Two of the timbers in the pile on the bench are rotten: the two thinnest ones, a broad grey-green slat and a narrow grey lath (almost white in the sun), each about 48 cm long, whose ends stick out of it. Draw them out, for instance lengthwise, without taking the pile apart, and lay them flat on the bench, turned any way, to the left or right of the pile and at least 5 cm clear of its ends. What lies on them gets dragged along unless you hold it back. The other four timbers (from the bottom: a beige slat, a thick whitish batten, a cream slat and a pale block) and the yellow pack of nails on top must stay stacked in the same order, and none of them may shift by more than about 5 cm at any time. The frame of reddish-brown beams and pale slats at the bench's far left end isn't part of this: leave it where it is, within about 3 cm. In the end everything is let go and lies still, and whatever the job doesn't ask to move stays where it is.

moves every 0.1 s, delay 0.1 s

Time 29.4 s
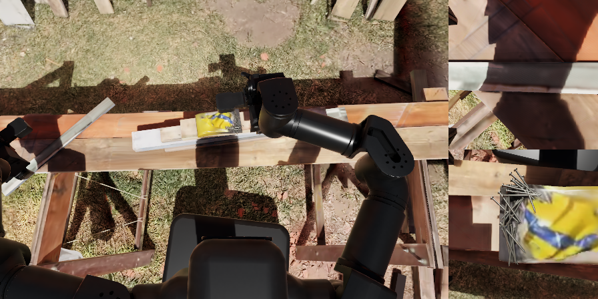C575 R524720335500600500486500599105e584659283 L326745302499600499571500429104e374669235

R503500501
R503500501
R502500501
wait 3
R505501502e502500499
R516504508e508502497
R530509515e515504493
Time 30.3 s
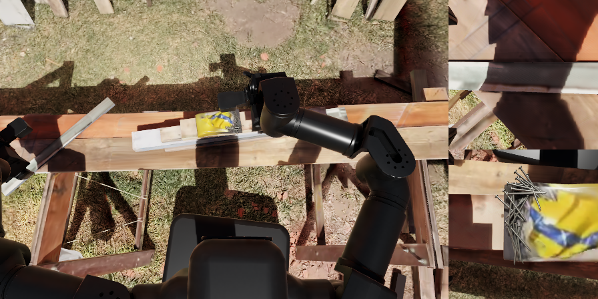C575 R527720337499600500486500599105e587659281 L326745302499600499571500429104e374669234

R546515520e522506489
R559519520e527508485
R570521518500502500500e531508482
R577523514e532508479
R580523507e531508477
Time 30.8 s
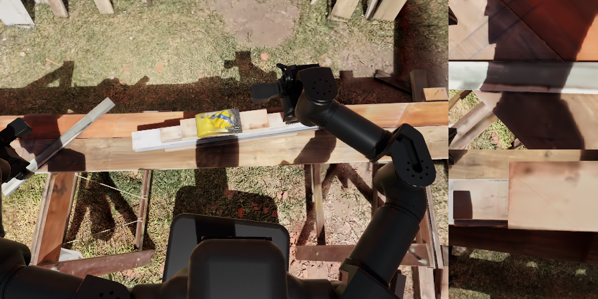C575 R556729347499600501486499599105e599662275 L326745302499600499571500429104e374669234

R579522501e529507476
R573520495e525506477
R563517492e521504480
R548513491e515503484
R529509493e509502491
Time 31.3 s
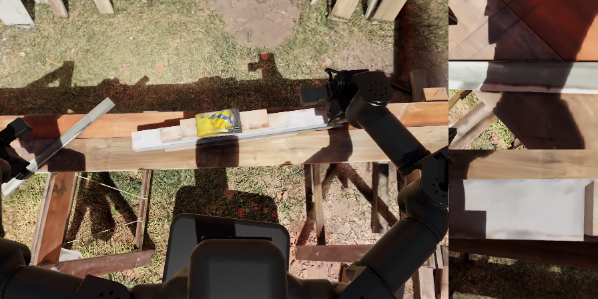C575 R590737346499600501488499599105e611664265 L326745302499600499571500429104e374669234

R511505497e503501496
R501502499
hold
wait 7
L505500504500501499500e500500501
L519501513500503499500e502501504
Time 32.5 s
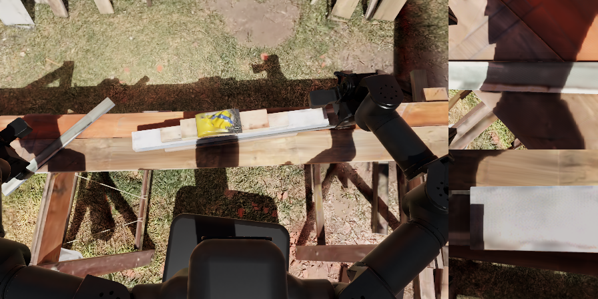C575 R593738345499600500488499599105e612664264 L326745302499600499571499429104e374669236

L538501525500507499500e504501509
L558500535499511498500e506501514
L574497539498513498500e508502518
L586494540499515498500e510501520
L596491537500517498500e511500521
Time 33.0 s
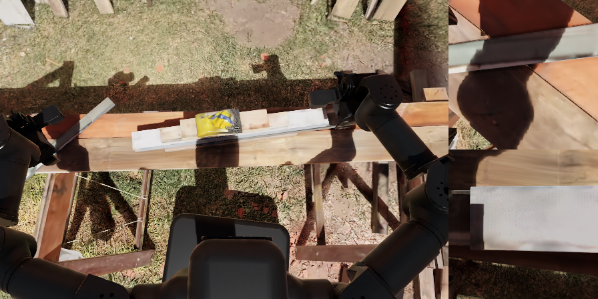C575 R593738345499600500488499599105e612664264 L356745319502600496557496418104e377670242

L600487528500517500500e512499522
L602483520501518500500e513499522
L600480511502518500500e514498521
L593479501502517500500e514496520
L584480493502515500500e513496518
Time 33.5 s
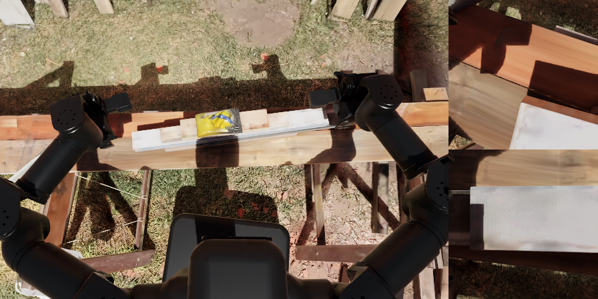C575 R593738345499600500488499599105e612664264 L411736327501600497529497404104e384669253

L571482489503513500500e512496516
L557484488503512500500e510496513
L540487489502509501500e508496510
L523492493501505501500e505497506
L509496498e502499502
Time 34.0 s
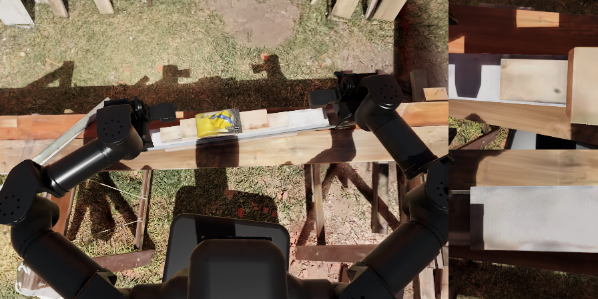C575 R593738345499600500488499599105e612664264 L433731323500600499514499401104e388668259

L502498501
hold
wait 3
R500504500 L500504500
R500508500 L500507500
R500509500 L499509500
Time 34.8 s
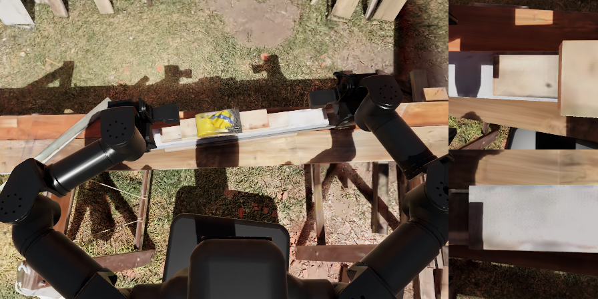C575 R593739345499600501487499599105e612665264 L433732323499600500514500401104e389668259

R501506499 L500505501
R501506499 L500505500
R501506500 L500506501
R501507500 L500507500
R501506500 L500505500
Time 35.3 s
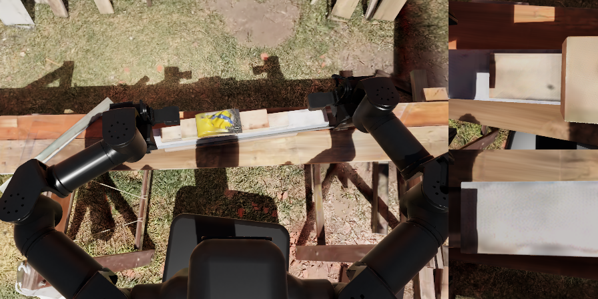C575 R593742345499600501487499599105e612666264 L433735323499600500514500401104e389670259

R501506499 L501505500
R501505500 L501505501
R500504500 L500504501
R500504500 L500503501
R501504500 L500503500
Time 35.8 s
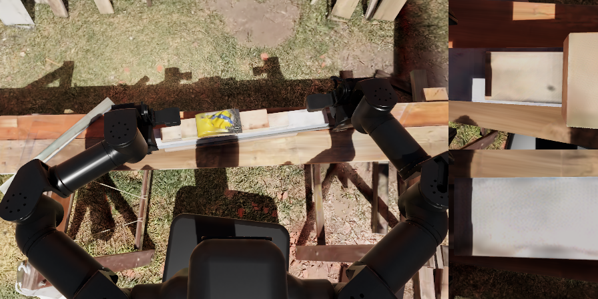C575 R593745345499600501487499599105e611667264 L433737323499600500514500401104e389671259

R501503500 L500503500
R501503500 L500503500
R500503500 L500503500
R501503499 L500503500
R501503499 L500502501
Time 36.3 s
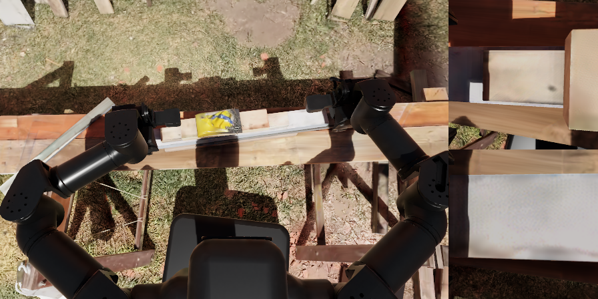C575 R593746345499600501487499599105e611667265 L433738323499600500514500401104e389672259

R501503500 L500502501
R501502500 L501502501
R500502500 L501502500
R500502500 L501502500
R501503500 L500502500
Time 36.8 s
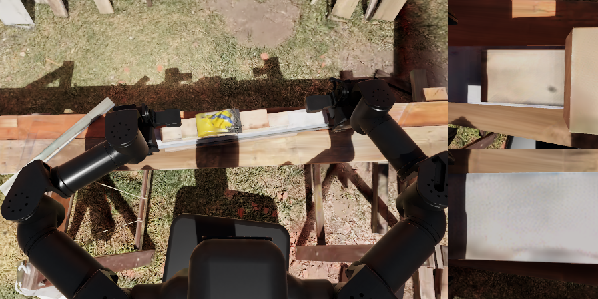C575 R593747345499600501487499599105e611668265 L433739323499600500514500401104e389672259

R501503500 L500503501
R501503499 L500503501
R500501500
hold
hold
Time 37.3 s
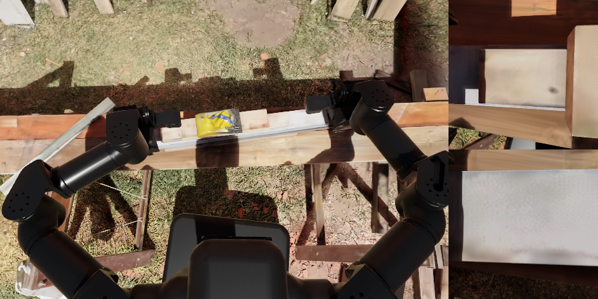C575 R593748345499600501488499599105e611668265 L433740323499600500514500401104e389672259

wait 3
R501500499500500500460 L500500500500500500460
R501499498500500500460 L500500500500500500460
R502498498500500500460 L500500500500500500460
R503498498500501500460 L500500500500500500460
R503498499500501500460 L500500500500500500460
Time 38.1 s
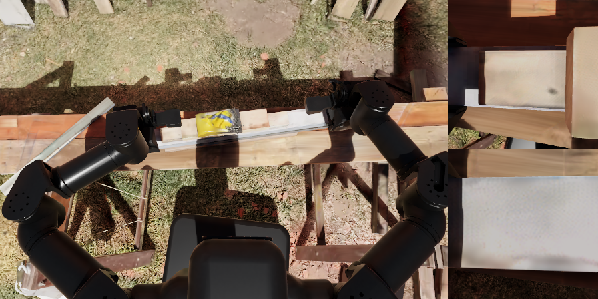C575 R593748344499600500487500599068e611668264 L433740323499600500514500401063e389672259

R503497499500501500460 L500500499500500500460
R504497499500501500460 L500500499500500500460
R504496499 L500500500500500500460
R505496499
R504496499
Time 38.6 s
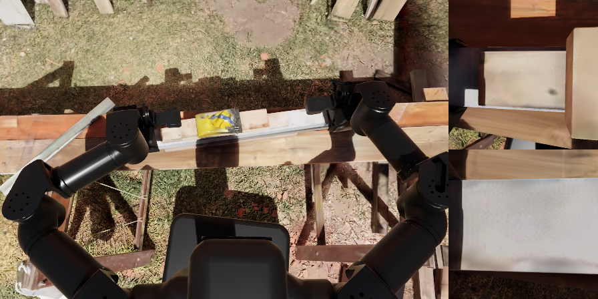C575 R593748344499600500488500599068e611668264 L433740323500600500514500401063e389672259

R504497500
R504497500
R504497500
R504497501
R504498501
R503498501
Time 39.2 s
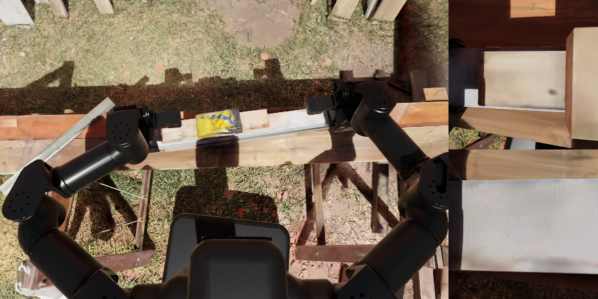C575 R594747343499600499488500599068e612668264 L433740323500600499514499401063e389673259

R503498501
R503498501
R502499501
R502499501
R502499501
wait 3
R503499502 L500496500
R505498502 L500493500
R509498502 L500494501
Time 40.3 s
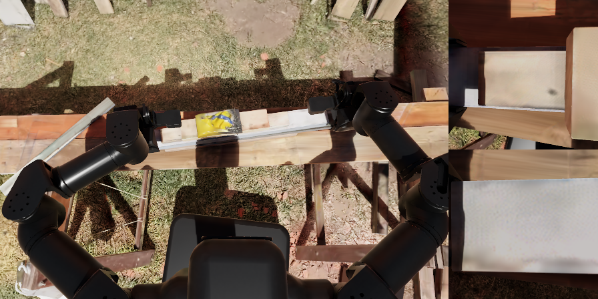C575 R596747344500600500489500599068e612668263 L433740323499600499514499401063e389672259

R511498502 L501497501
R513499501 L501498500
R513499501
R513500501
R513500501
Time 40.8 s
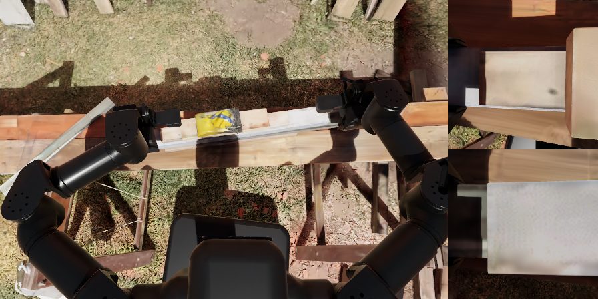C575 R602746345500600500488500599068e612667263 L433739323499600499514500401063e389672259

R513501501
R513501501
R512501501
R511502501
R505502501
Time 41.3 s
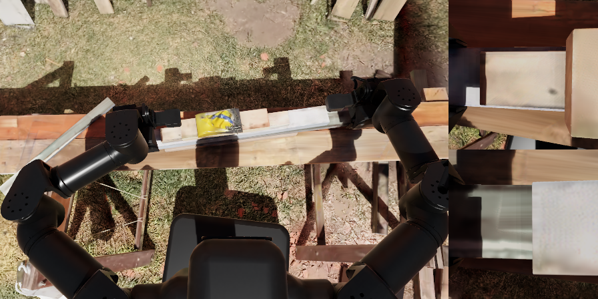C575 R610746346500600500489500599068e612668264 L433739323499600500514500401063e389672259

R504502500
R506502501
R508502501
R507502500
R505502500
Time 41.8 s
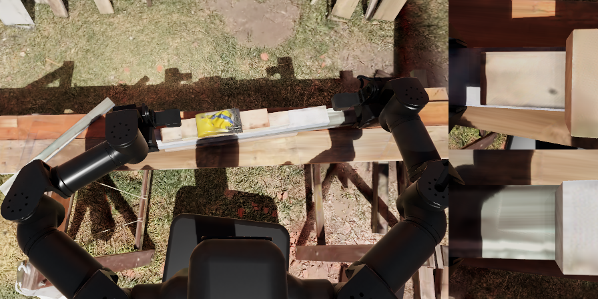C575 R615746346500600500489500599068e611668264 L433739323499600500514500401063e389672259

R504502500
R501502500
R501502500
R502502500
R503502500
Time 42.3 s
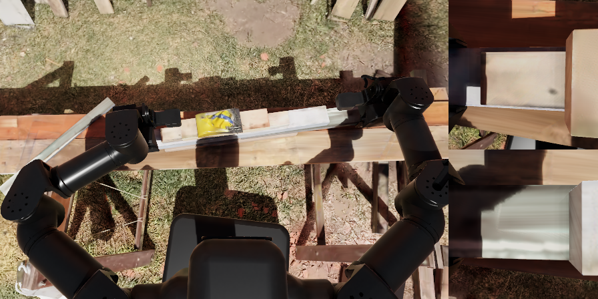C575 R618746346500600500489500599068e610668265 L433739323499600500514500401063e389672259

R502502500
R501502500
R501502500
R501503500
R500503500
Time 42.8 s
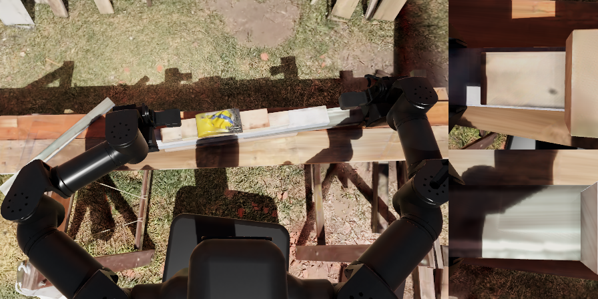C575 R620746347500600500489500599068e609669266 L433739323500600500514500401063e389672259

R500502500
R500502500
R500502500
R499502500
R499503500
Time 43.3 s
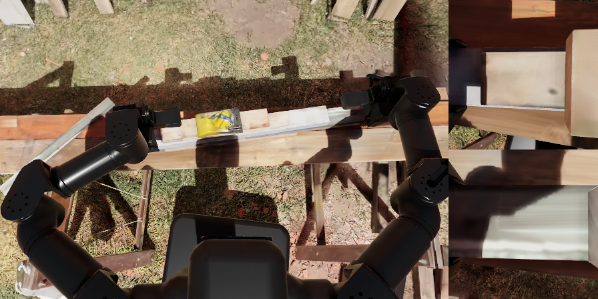C575 R622746347500600500489500599068e608669267 L433739323500600500514500401063e389672259

R499503500
R500502499
R500502499
R499502500
R498503500
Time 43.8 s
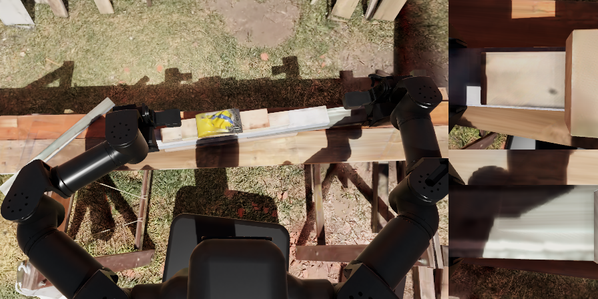C575 R623746347500600500489500599068e607669268 L433739323500600500514500401063e389672259

R499503500
R499503500
R498502499
R497502499
R497502500
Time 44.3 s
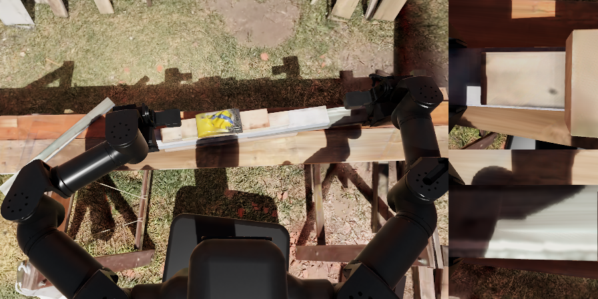C575 R623746347500600500489500599068e607670268 L433739323500600500514500401063e389672259

R497502500
R497502500
R497502499
R497502500
R497501500
R498501500
